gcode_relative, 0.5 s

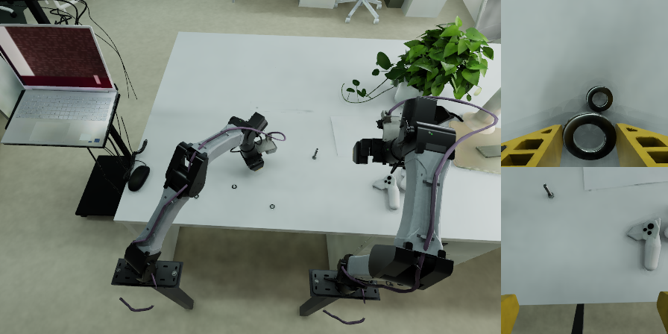R 279 -354 315, 47 -1 -88, -1 -100 1, 94. L 439 -12 23, 12 -23 -97, -88 -47 0, 36. Camera -186 -18 935, 55 2 -83, 5 -100 1

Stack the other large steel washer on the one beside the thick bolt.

T2 G91 G1 X-0.1 Y0.5 Z0.1 A0.1 B0.3 C0.0 S30.6
